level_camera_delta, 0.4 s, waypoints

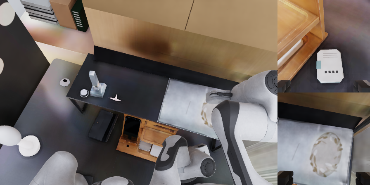R 344 700 296, 2 97 23, 100 0 -10, 78. L 233 1082 187, -14 92 37, 95 2 32, 78. Camera 1133, 1 90 43, 100 -1 0

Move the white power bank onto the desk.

R500500500500500500501 L424494462487533495499
